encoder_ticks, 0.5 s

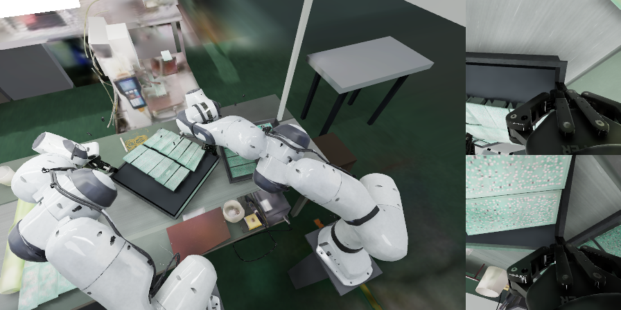R joints 52 66 -46 -60 42 92 149, 602 14 59, -31 -10 -95, 61 -78 -11, 3. L joints 35 50 -17 -81 -11 125 79, 689 504 59, 9 -36 -93, 78 60 -16, 3. Camera -52 179 956, 55 -22 -81, -38 -93 0
2640,2804,1524,1363,2528,3090,3748,3,2447,2619,1857,1132,1923,3467,2947,3

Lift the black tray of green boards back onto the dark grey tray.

2648,2792,1524,1341,2527,3105,3743,0,2446,2617,1858,1129,1923,3470,2947,0
